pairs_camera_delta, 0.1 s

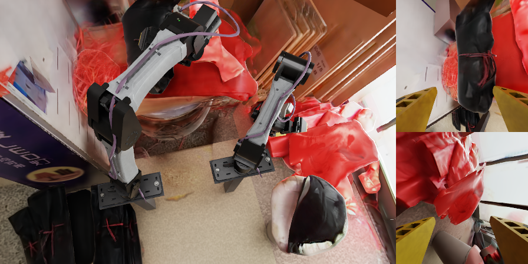R 388 -3 1083, 83 29 48, 54 -15 -83, 93. L -108 -250 785, -52 -28 81, 81 13 57, 94. Camera 1313, 0 -38 -93

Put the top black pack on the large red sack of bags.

done
